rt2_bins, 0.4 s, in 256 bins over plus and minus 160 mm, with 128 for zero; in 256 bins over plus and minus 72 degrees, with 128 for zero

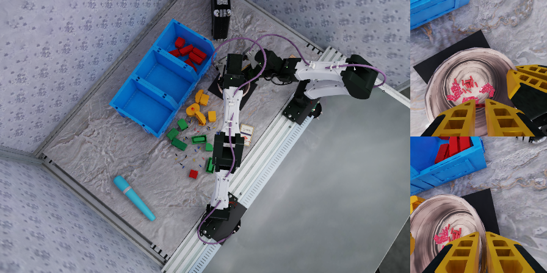R 273 -238 65, 67 18 -72, -7 -95 -31, 6. L 280 -164 99, 17 -37 -91, -41 -87 27, 10. Camera 87 285 1290, 11 -16 -98, -79 -61 1

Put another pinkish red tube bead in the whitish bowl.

0 128 128 128 128 128 128 250 128 128 129 128 128 128 255
